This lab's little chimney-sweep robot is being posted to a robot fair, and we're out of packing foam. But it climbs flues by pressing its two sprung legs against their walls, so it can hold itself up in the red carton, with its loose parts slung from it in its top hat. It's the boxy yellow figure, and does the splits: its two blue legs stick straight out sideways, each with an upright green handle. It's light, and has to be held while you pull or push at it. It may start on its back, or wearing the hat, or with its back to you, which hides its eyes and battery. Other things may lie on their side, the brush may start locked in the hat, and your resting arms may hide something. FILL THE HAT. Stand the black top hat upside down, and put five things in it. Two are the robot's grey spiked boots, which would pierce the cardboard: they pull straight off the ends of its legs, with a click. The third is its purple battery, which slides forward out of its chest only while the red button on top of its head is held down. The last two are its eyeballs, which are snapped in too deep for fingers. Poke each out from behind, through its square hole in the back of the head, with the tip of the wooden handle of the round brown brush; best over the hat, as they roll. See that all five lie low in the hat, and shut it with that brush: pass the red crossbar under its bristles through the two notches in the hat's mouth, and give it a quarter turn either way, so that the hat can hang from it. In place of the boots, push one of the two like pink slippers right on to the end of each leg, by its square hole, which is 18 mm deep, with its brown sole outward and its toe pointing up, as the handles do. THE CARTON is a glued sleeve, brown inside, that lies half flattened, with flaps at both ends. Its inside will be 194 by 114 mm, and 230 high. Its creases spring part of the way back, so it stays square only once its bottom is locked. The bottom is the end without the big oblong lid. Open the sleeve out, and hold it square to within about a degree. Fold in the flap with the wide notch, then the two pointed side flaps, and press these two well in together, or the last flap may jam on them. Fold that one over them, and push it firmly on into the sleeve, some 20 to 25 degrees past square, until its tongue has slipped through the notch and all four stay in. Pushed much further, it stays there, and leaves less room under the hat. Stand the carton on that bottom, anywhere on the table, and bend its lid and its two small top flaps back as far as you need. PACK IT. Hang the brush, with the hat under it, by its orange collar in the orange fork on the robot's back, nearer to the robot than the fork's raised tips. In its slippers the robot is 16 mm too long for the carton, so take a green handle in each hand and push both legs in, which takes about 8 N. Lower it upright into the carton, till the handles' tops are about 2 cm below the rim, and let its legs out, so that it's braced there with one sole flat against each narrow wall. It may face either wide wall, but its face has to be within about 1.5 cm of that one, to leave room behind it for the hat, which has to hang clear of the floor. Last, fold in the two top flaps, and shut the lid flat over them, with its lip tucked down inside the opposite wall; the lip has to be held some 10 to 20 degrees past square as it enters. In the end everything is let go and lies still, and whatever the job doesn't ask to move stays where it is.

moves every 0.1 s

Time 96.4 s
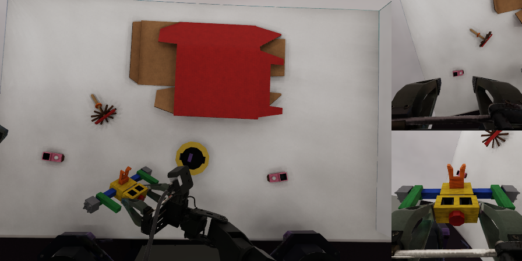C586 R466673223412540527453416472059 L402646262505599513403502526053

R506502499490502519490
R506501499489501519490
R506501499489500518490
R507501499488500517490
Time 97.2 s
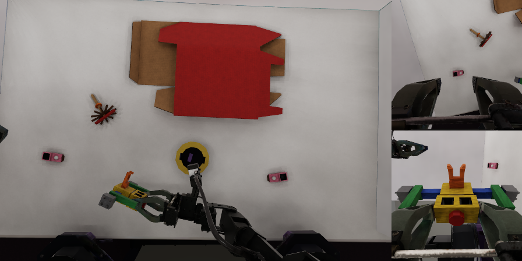C586 R468671221402504521496400499059 L402646262505599513403502526053

R505503501497500504490
R504504503 L507499495500507501500
R504505503 L515497490500514501500
R504505503 L521495485499519502500
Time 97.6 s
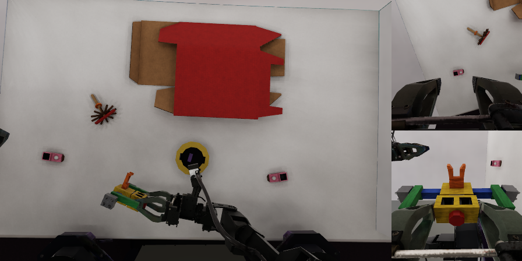C586 R469671221402502520498400500059 L404645260505599513406500535053

R504505503 L524497484498520502500
R504505503 L525497484498520501500
R504504503 L524497484499520501500
R504505503 L523497483498520501500
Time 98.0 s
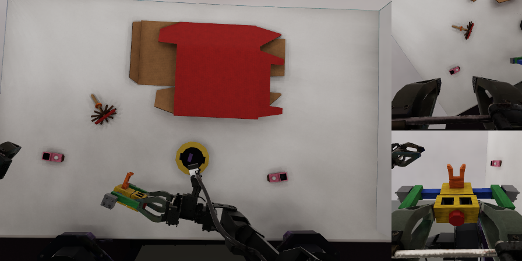C586 R469671221402502520498400500059 L412642255506599511418498557053

R504505503 L523497483498520501500
R504505503 L523499483497519501500
R504505503 L523499483498519502500
R504505503 L523499483498520502500
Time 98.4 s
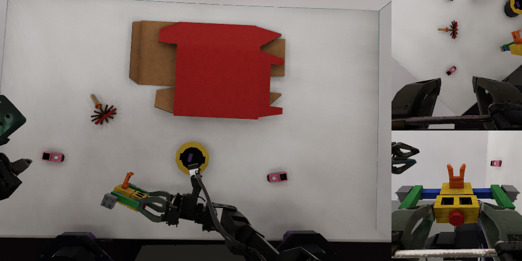C586 R469671221402502520498400500059 L420640250506599509434497575053

R504505503 L523499483498520502500
R504505503 L523499483497520501500
R504505503 L522499483497520501500
R504505503 L523499483497520501500
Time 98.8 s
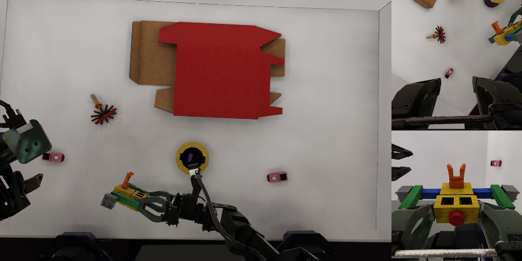C586 R469671221402502520498400500059 L428638244506600507454497589053

R504505503 L523499483497520502500
R503503502 L523499483497520502500
R502503501 L522499483497520502500
R502503500 L522500483497520502500
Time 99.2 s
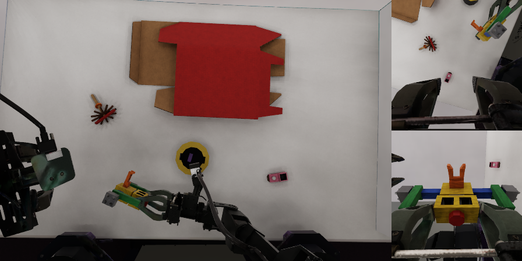C586 R469671221402502521498400501059 L435636239505600504476497597053

R501502500 L522500483497520502500
R502502500 L522499483497520502500
R502502500 L521499483497520502500
R502502500 L522500484497520502500
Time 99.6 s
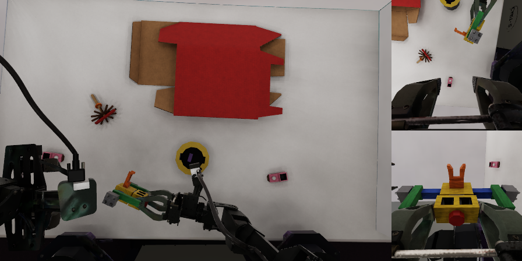C586 R469671221402502521498400501059 L443635234504600502500498600053

L522499484498521502500
L524499483498522502500
R501502500 L525500482498522502500
L525503484497520502500
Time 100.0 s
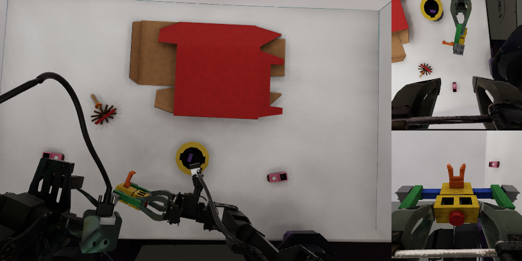C586 R469671221402502521498400501059 L451634228502600501526499597053

L523506487497517502500
L519512492498511502500
L516516495498507502500
L511515496498504502500
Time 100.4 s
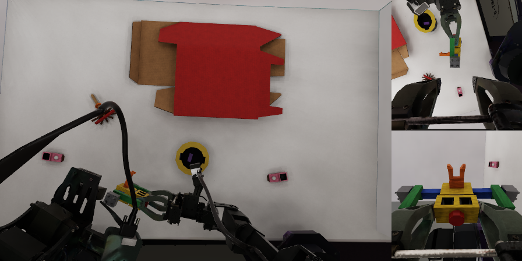C586 R470672221402502521498400501059 L457635225501600501539499592053

L508515498497502502500
L506515498497501502500
L506516499497500502500
L506514499
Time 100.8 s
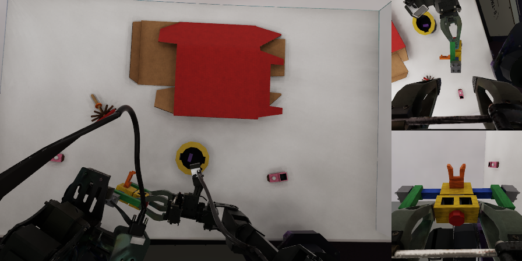C586 R470672221402502521498400500059 L459638225501600500540499592053

L505514498
L505514498
L505514498
L504512498
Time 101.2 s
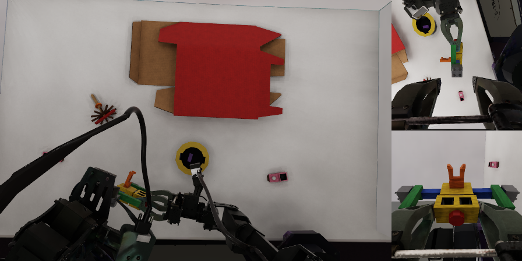C586 R470672221402502521498400500059 L461640225501600500540499592053

L502509498
L501507498
L501507498
L501507499
L501507499
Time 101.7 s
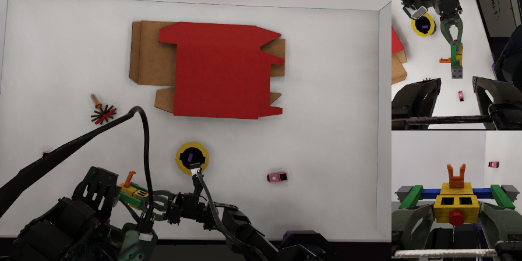C586 R470672221402502521498400500059 L461641225501600500540500592053

L501506499
L500504498
L500504498
L500504498
L500504498
L500504498
L500504499
L500504499
L500504499
L500504498
L500503499
L500503499
L500503499
L500504499
L500504499
L500503499
L500503499
L501503499
L500503499
L500503499
L500503499
L500504499
L499511499
L499517500
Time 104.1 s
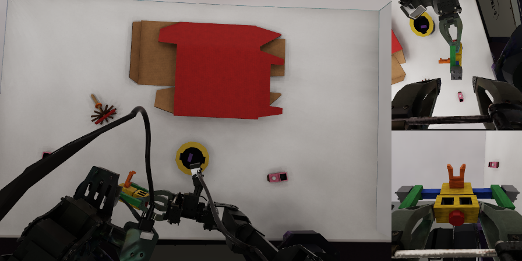C586 R470672221402502521498400500059 L461643225500600499540501592053

L498519500
L498514500498500500500
L498512500
L498512500
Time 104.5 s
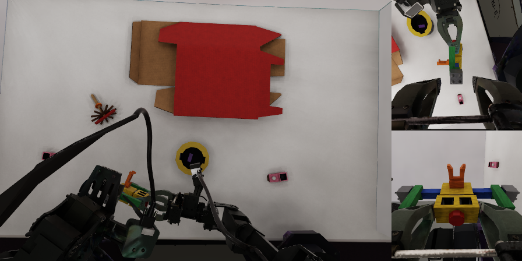C586 R470672221402502521498400500059 L461647225500600499540501592053

L498512500
L499511500
L499511500
L499510500
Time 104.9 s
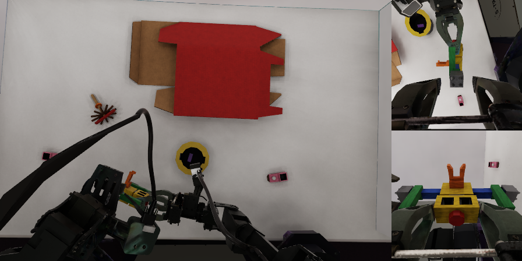C586 R470672221402502521498400500059 L461650225500600498540501592053

L499509499
L499507499
L499504500
L499503500
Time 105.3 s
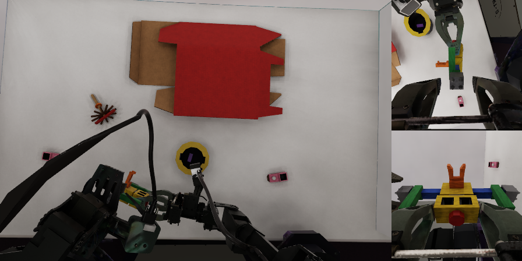C586 R470672221402502521498400500059 L461652225500600498540501592053

L499503500
L499503499
L499503499
L499503500
L499503500
L499503500
L499503500
L499503500
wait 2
L500501499500500500460
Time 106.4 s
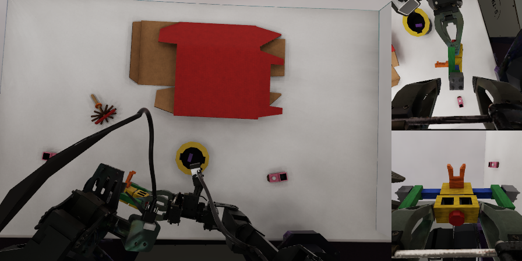C586 R470672221402502521498400500059 L460652225500600497540502592046

L500500499500500500460
L499500500500500500462
L500499500500500500478
L499499500500500500479
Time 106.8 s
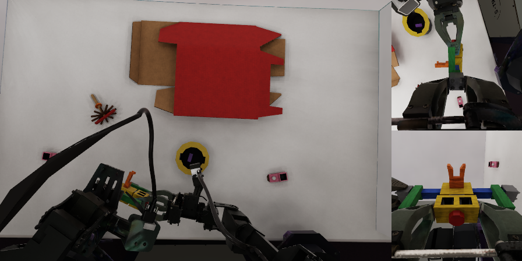C586 R469672221402502521498400500059 L460652225500600497540502592023

L500499499500500500479
hold
L500494500
L500487500
L500482500
L501479501
R501501502 L500478502
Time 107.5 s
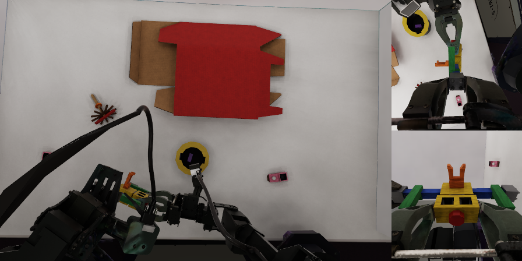C586 R469672221402502520498400500059 L460649224500600496540504592023

L500478502
L501478502
R499499498 L501478502
R499499497 L501483502
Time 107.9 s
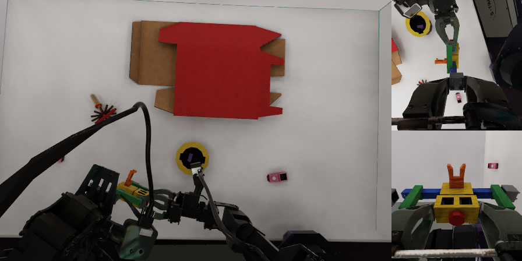C586 R470672222402503521497400500059 L460643224500600496540504592023

R499499497 L501489502
R499499497 L500493502
R500500498 L501493502
R499499497 L501493502
R499499497 L500493502
R499499497 L501493502
R499499498 L501493502
R499499497 L500494502
R499499497 L501494502
R499499497 L501494502
R500499498 L500494501
R499499498 L500494502
R499499497 L501494501
R500499498 L501494501
R499499498 L501494502
R499499497 L501494502
R500499498 L500494502
R499499497 L501494501
R499499497 L501494502
R500500498 L500494502
R499499498 L500494502
R500500498 L500494502
R499499498 L500494502
R499499498 L500494502
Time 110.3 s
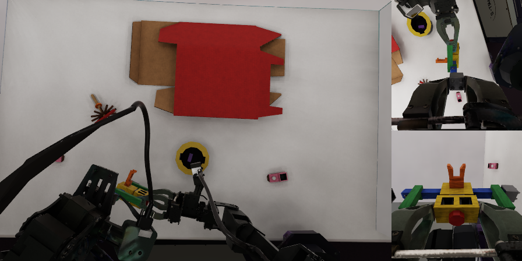C586 R470672222402503522497400500059 L460642225500600496540503592023

R499499497 L501495501
R499499497 L501497500
R499499498
R499499497
R499499498
R500500498522499496490
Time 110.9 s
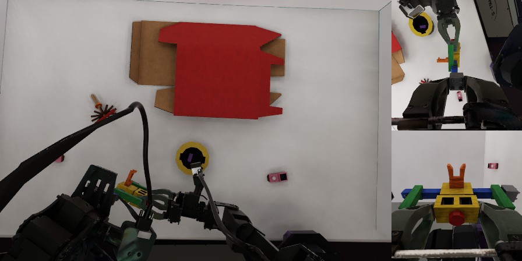C586 R470672222402503522496400496059 L460641225500600497540502592023

R499499498544499492490
R499499498556500490490
R499500497558500489490
R499500498558500488490
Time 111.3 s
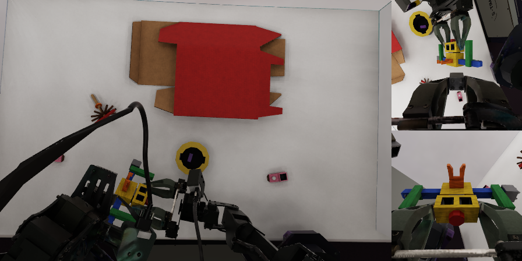C586 R470672221403501522484427433059 L460641225500600497540502592023

R499500497558500488490
R499501496558499488490
R499501496558499488490
R499502496549499490490 L509510506499498495490
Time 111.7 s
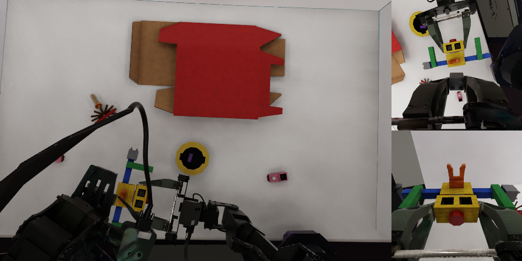C586 R470673221402501522478496403059 L461641225501600498540502592023

R498501497540499492490 L517521512497496491490
R498501497535499493490 L523531515495494488490
R499501498525500495490 L516529512495495491490
R498500498526500495490 L517528513495496491490
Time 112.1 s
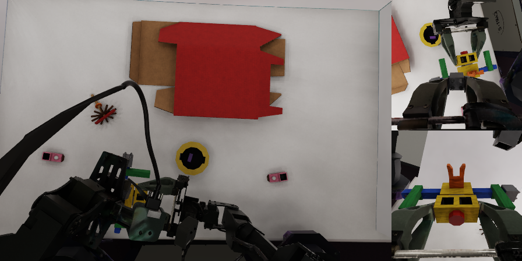C586 R470674221402500522480540410059 L468648230514599495535500594023

R499501498530499494490 L520530515495495490490
R499501497533499493490 L522532517494494488490
R499501498525499495490 L517527514495496491490
R499500499525500495490 L517525515496497494490
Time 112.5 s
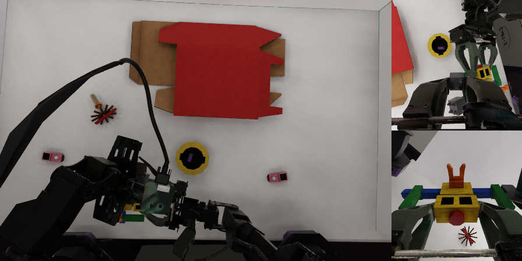C586 R470674221402500521486572432059 L476657236526596492530500596023

R499501499529500494490 L520526518497498496490
R499501500533500494490 L522527522498498497490
R499501499524500495490 L518520518499499497490
R499501499525500495490 L520516520
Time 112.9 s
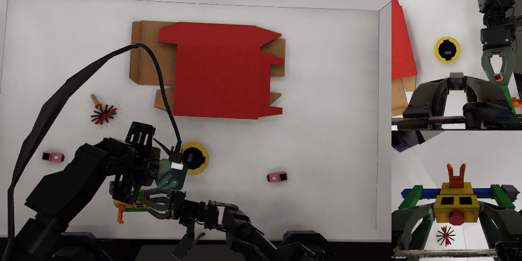C586 R470674222402501520493593464059 L482665242529595490527502596023

R499500499529500495490 L524515524
R499500499533499494490 L527516528
R499500499525500495490 L521512522
R499499500511506498490 L517501524
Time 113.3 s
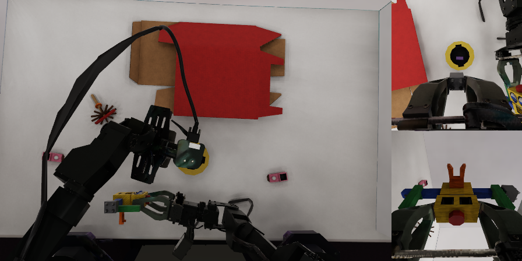C586 R470674222402500521500600499059 L490669251529595490528501596023

R499499501502512500490 L517491529
R499499497499512501490 L516487529
R500500494499515501490 L504482515
R502499495499519501490 L493478502
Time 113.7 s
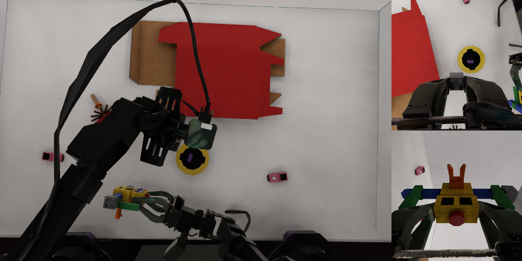C586 R470674223408500538500600502059 L494666258529595489529502596023

R501500494498521501490 L492486493
R502501493498521500490 L493492490
R501501496498513500490 L499509485
R500500499499506501490 L503523482
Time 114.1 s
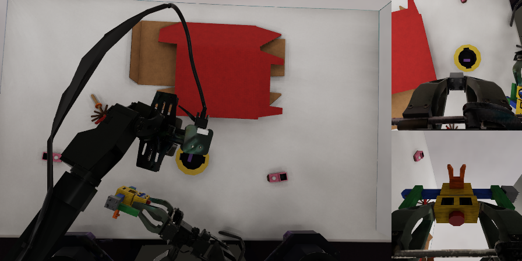C586 R470674220417501556502600501059 L493666255529595490528502596023

R499499501 L506522483
R498499501 L508524482
R497498499 L508530482
R497498499 L509535480
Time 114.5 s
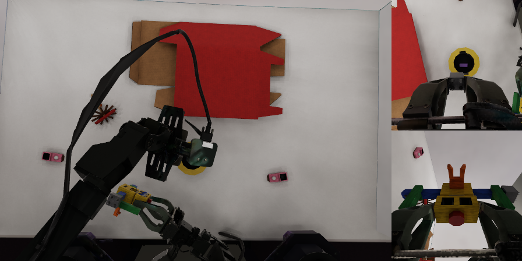C586 R471674221418501557502600501059 L496676250530595491528500596023

R497499499 L509538481
R497498499 L507535484
R497498499 L505530487
R497499499 L504525489
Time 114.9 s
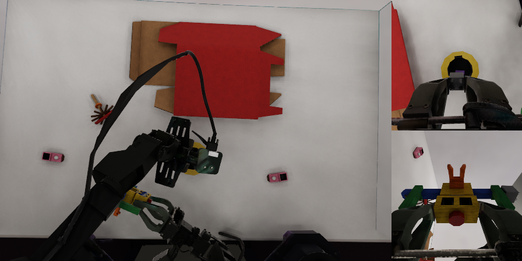C586 R471674221418501557502600501059 L499686246530595491527500596023

R497499499 L503520491
R497499499 L502517493
R497498499 L501515494
R497498499 L500513494
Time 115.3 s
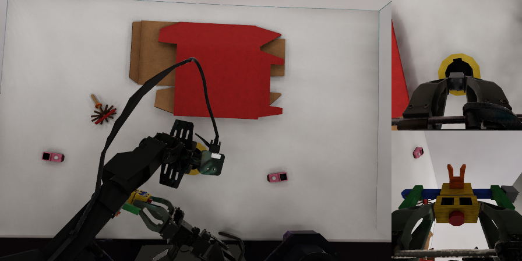C586 R471674221418501557502600501059 L501691245530595491527500596023

R497499499 L500512494
R497499499 L500510495
R497499499 L500510494
R497498499 L500510495
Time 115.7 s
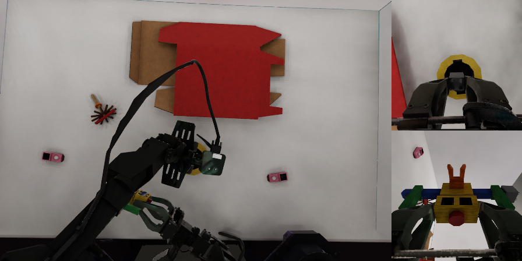C586 R471674221418501557502600501059 L502694245530595491527500596023

R497499499 L499508494
R497498499 L498505495
R498498499 L497503495
R497498499 L497503495
R497498499 L497503495
R497498499 L497503495
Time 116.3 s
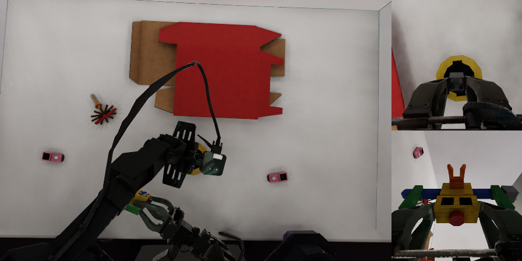C586 R471674221418501557502600501059 L502695245530595491527501596023

R497498499 L497503495
R497499499 L498501497
R497499499 L499500498
R497499499
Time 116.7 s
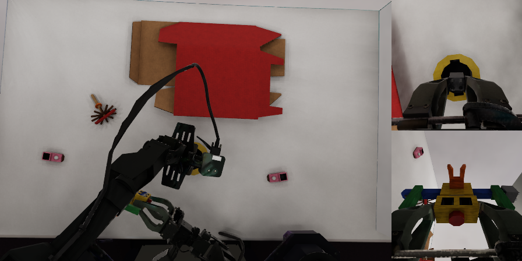C586 R471674221418501557502600501059 L501696244530595490527501596023

R498499499
R497498499
R498499499
R498499499
R498499499
R498499499
R498499499
R498499499
R498499499
R498499499
R498499499
R498498499
R498499499
R498499499
R499499499
R499499499
R499499499
R499499499
R499499499 L503509500
R499499499 L506519500
R499499499 L507526498
